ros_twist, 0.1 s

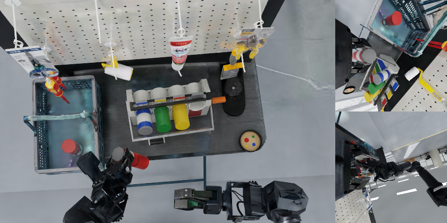R 335 -21 282, 7 100 -2, 30 0 95, 63. L 471 138 185, 70 -13 -70, 31 -83 46, 44. Camera 280 4 1603, 22 -1 -97, -4 -100 0

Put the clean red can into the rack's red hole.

right_twist: {linear: {x: 0.000, y: 0.000, z: 0.000}, angular: {x: 0.00, y: 0.00, z: 0.00}}
right_gripper: {position: 0.064}
left_twist: {linear: {x: -0.048, y: -0.014, z: 0.038}, angular: {x: -0.66, y: 0.11, z: -0.23}}
left_gripper: {position: 0.000}
